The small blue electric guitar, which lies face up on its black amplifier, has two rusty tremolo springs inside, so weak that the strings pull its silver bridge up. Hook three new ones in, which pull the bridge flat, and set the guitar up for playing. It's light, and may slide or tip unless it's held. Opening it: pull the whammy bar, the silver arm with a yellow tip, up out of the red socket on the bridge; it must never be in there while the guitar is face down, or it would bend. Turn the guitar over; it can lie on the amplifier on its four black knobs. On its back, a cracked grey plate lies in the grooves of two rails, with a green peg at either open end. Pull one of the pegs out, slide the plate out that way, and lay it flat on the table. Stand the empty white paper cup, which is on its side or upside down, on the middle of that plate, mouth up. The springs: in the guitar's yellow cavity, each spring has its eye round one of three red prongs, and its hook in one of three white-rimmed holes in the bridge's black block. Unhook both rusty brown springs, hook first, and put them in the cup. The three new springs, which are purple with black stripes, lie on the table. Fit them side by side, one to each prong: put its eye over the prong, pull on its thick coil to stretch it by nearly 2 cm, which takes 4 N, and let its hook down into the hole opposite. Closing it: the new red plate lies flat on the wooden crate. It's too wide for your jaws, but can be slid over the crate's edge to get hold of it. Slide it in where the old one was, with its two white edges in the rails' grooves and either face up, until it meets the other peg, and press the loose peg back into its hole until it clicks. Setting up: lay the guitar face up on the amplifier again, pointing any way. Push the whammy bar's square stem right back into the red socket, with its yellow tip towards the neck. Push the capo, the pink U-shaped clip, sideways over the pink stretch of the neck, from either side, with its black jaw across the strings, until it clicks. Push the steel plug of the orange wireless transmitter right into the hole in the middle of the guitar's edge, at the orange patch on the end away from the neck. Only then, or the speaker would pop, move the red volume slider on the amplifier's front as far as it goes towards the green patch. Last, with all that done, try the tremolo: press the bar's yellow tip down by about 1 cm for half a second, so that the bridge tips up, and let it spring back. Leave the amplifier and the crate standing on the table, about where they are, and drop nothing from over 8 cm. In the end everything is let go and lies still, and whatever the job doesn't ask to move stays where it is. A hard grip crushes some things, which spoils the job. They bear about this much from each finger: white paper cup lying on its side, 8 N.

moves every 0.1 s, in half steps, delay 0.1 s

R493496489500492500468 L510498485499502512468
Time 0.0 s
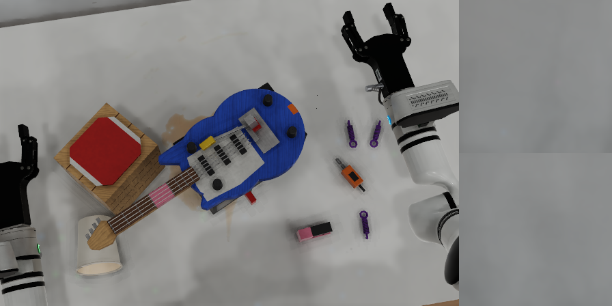C573 R555723374473501596596512527062e573676268 L414727326479497598596483520063e435680225

R484492480500486498468 L517498470496504524468
R474482457503472494480 L528496434492508541480
R459468444505458494500 L535494405492510558500
R460462432507456493500 L535494387494510562500e479496410
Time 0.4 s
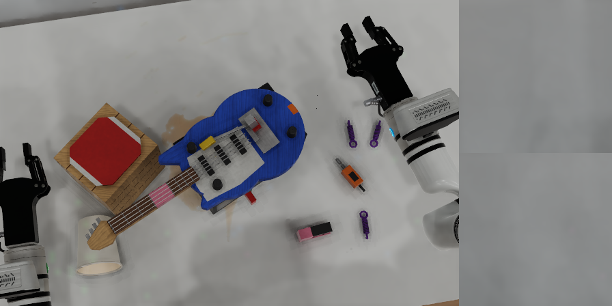C573 R549721367457501590590510542031e578672273 L421726317485495599598509516031e431679218

R455464421509456491500 L539496385494508564500e491494407
R448462417507460491500 L555502391495510570500
R442458416507466489500 L564504402499510576500
R438456416507478487500 L570498404499508570500
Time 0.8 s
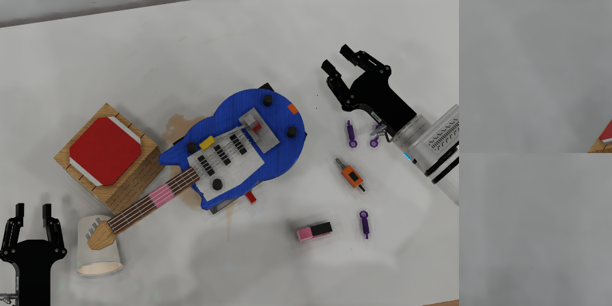C573 R538715349432501573573501568031e583664280 L431725295495493600581558508031e430679202

R440458416505490486500 L572494402498508564500
R444468414499502488500 L568488402494506560500e505472404
R448474417499510486500 L564484404490502557500e506460392
R446490430497518486500 L579492455490504557500
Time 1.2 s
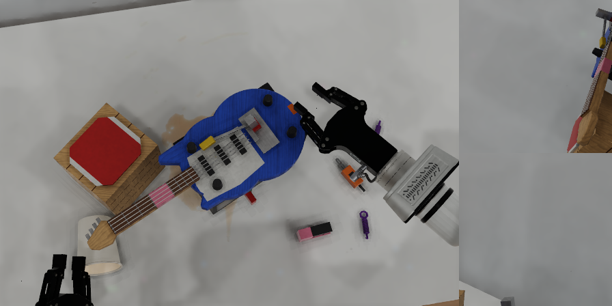C573 R526708331429506571570489571031e579655289 L446722276504495600542590503031e433677189

R440502440495524487500 L579498512494506558500
R442512456493522489500 L567498551500506542500
R447518471493518491500e468530483 L552502565501504528500e527516511
R465512485495512493500e487522485 L533502553502504516500e523514510
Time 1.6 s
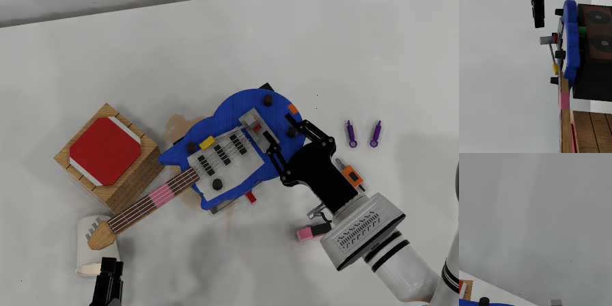C573 R516708321443514581579481559031e570658288 L460722279508500600505600499031e435674182

R483514488494508497500 L525502531501504506500
R494508495 L511502513
R496502496 L506498505
hold
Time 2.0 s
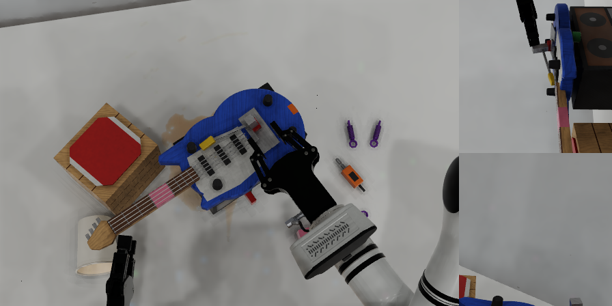C573 R512710319447517583581481555031e568661286 L464722285510500600500600500031e438676184

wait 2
R491500509 L499498512
R482502518 L496498522
R477502526 L497498532
R477504530 L500498538
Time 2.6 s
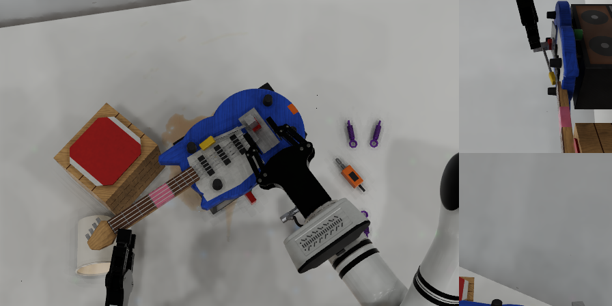C573 R510711322448517583581481555031e568660287 L464722288510500599500600500031e437677185

R484502523 L503496532
R490500515 L502498522
R495500510 L501500510
R499498506 L500500504
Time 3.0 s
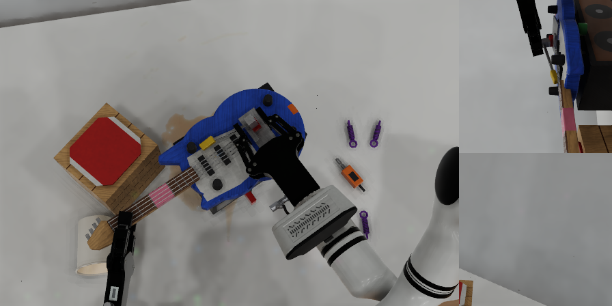C573 R507711325447517583581481555031e566659288 L464721293510500599500600500031e437678188

hold
hold
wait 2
R500500502500500500469 L500500500498498502470
R500500500500500500469 L500500500498498502470
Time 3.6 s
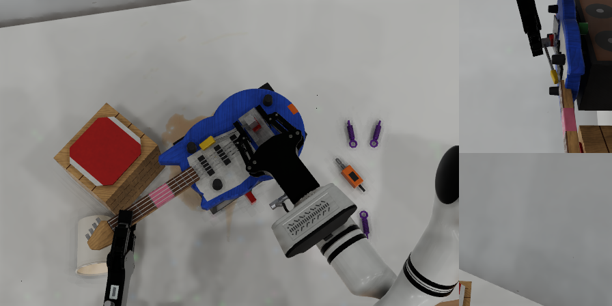C573 R507711326447517583581481555025e566658288 L464721294510500600500600500024e437678188

R500500500500500500483 L498500498500500500483
R500500500500500500489 L498504498500500500488
R500500502500500500489 L500502500498500500488
R500500502500500500489 L500502500498500500488
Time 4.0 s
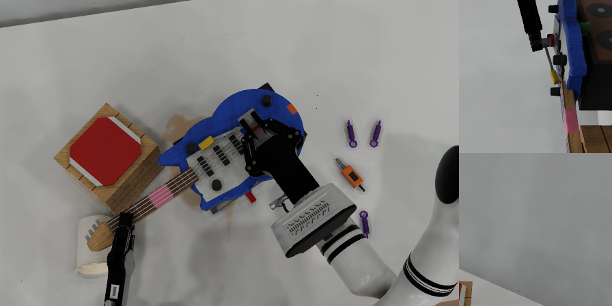C573 R507711326447517583581481555012e566658288 L464721294510500600500600500013e437678188

R500496500
R498490500
R498484498
R498478498
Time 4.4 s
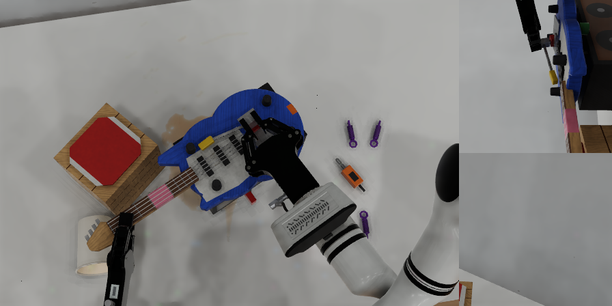C573 R507710326447518583581481555012e566658289 L464721294510500600500600500013e437678188

R496474498
R496472498
R496474500
R496478500
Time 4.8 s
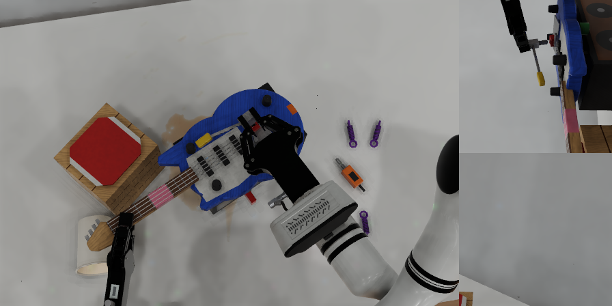C573 R506705325447517583581481555012e566655290 L464721294510500600500600500013e437678188

R498488500
R500496500
hold
hold
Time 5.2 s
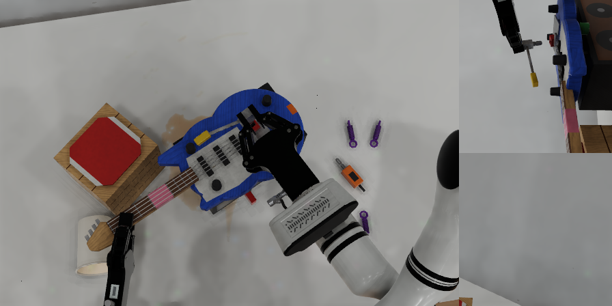C573 R506703325447517583581481555012e566654291 L464721294510500600500600500013e437678188

R513494493491502507490
R525490486483502512490
R559490476464506523490
R586492466449512533490
R602512468440518534490
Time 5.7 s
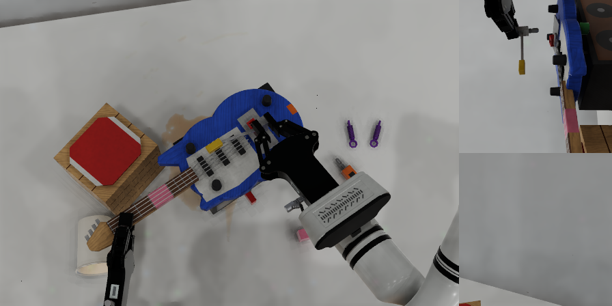C573 R513702320446526580584505555011e573649293 L464721294510500600500600500013e437678188

R606534468436520534490
R603556472439524530490
R599568477441528526490
R595574475439532524490
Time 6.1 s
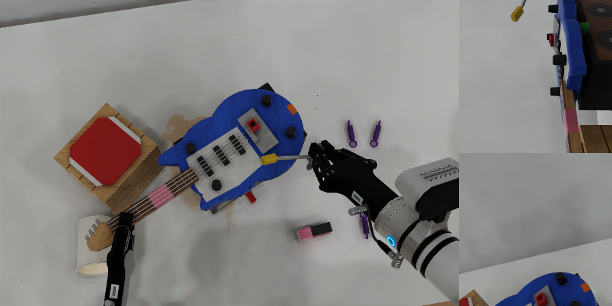C573 R532710313448548571583549528011e591637292 L464721294510500600500600500013e437678188

R595574477440536520490
R595568473440542518490
R595564471440544518490e538440482
R593564473442548514490
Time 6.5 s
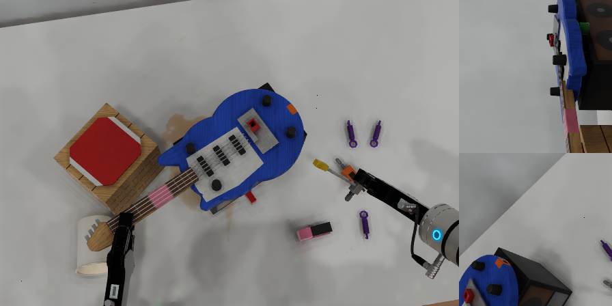C573 R551726306456570557572565476011e600626289 L464721294510500600500600500013e437678188

R597564475445550509490
R589566473447554507490
R591568475449554503490
R585568472452556501490
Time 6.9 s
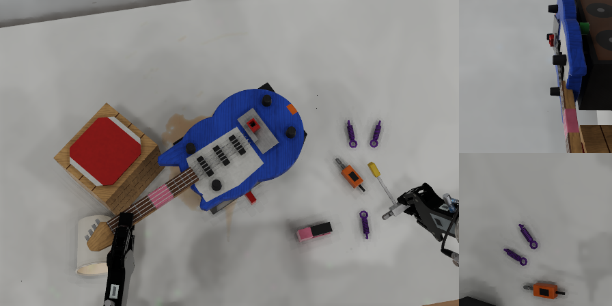C573 R569740300468587539545550426011e604619286 L464721294510500600500600500013e437678188

R587566470456556498490
R571556471464546497490
R561546476472536495490
R532538485484518496490
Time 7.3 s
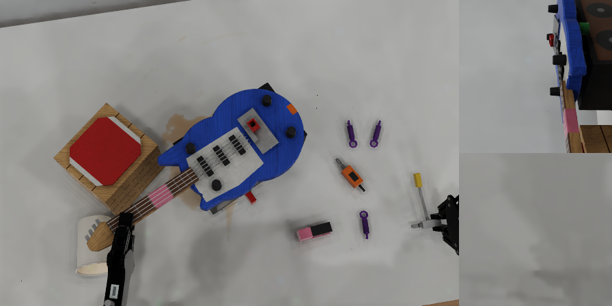C573 R584752295480595522512524404011e607620285 L464721294510500600500600500013e437678188

R515536487494504497490
R499526492
R499518492
R498508498
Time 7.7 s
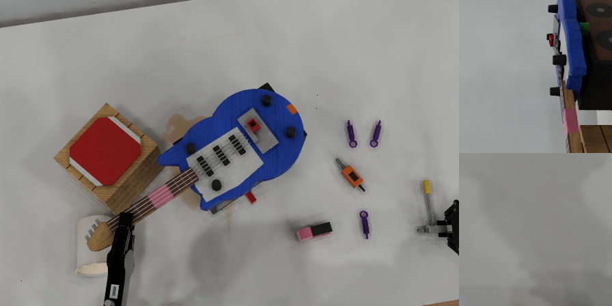C573 R587757294482597518507520402011e608624284 L464721294510500600500600500013e437678188

R500504498
hold
R502502496
hold
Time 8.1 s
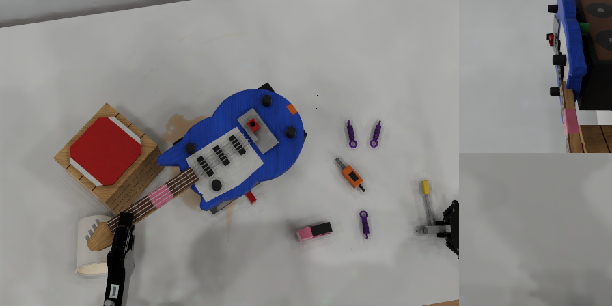C573 R587758294482597518507520402011e608625284 L464721294510500600500600500013e437678188

hold
R500502498500500500514 L500500500500500500518
R500502498500500500513 L500500500500500500518
R500500498500500500511 L500492500502500500514
L500486502
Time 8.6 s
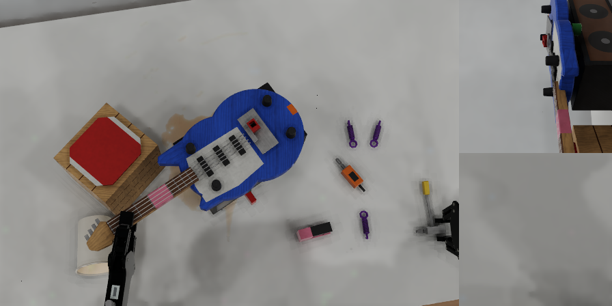C573 R587758293482597518507520402022e608625284 L464723293510502599500600498029e437678188

L500490500
L500492500
L500496500
R498484500 L498498484
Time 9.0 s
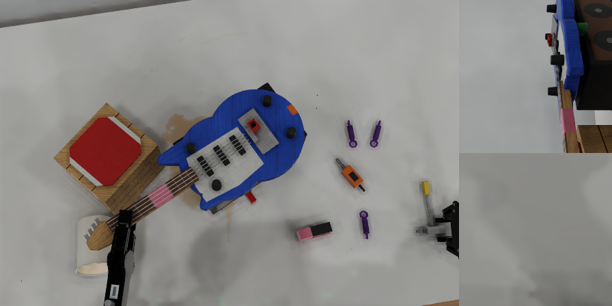C573 R587758293482597518507520402023e608624283 L464722293510501600500600499029e437677187

R498470500500502502500 L497498466
R477454510507528515500 L498502438
R457446512511552527500 L500502418
R441450506510572541500 L507504408
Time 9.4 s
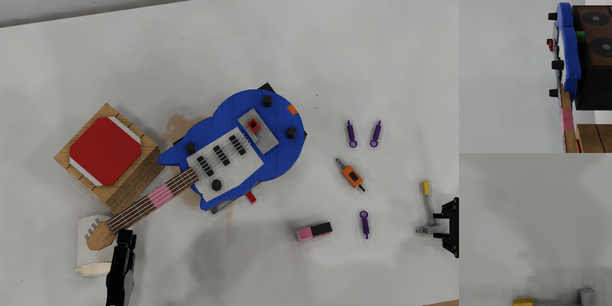C573 R583751294477594524492523403023e611621280 L465721284510500599500600500029e438676183

R433456508509582553500 L511502407
R432466501504580561500 L508502435
R430472499502578566500 L504502462
R424474499499572572500 L502498484
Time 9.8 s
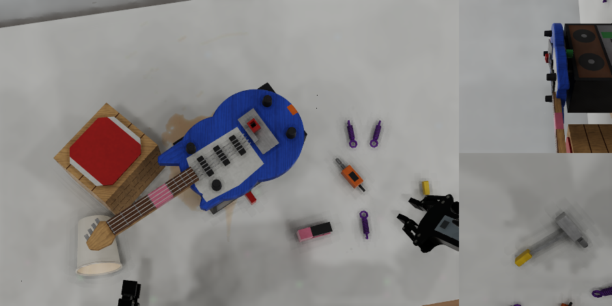C573 R567741299461579548433512427023e620628267 L466721269510501599499600499029e440673177

R422476500496566578500 L502498496e515498491
R421474502494558582500 Le515498493
R417470504494554586500
R415468508491546588500
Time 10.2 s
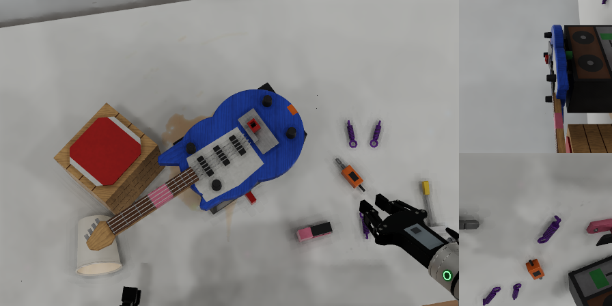C573 R552735300450554568414461467023e621646254 L467721267510501599499600499029e442672175

R413468508491540592500
R412468512491530594500
R411468509489524595500
R421470508492514582500
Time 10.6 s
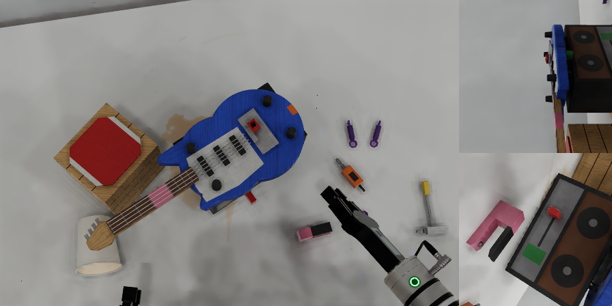C573 R536728303444523580455411494023e611665247 L467721267510501600500600499029e442672175

R429472507493508570500
R451482505498504546500
R468488501499502526500
R484494500499500510500
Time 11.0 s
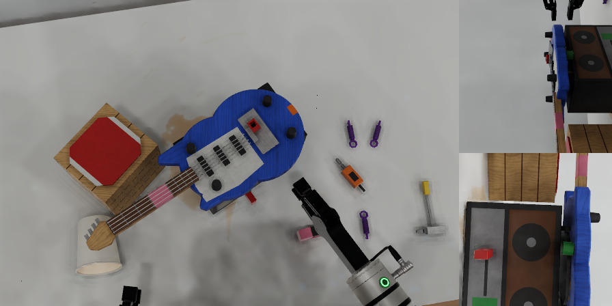C573 R525723304444502583497400500023e597676245 L467721268510501600500600499029e442672175

R492496499
hold
hold
hold
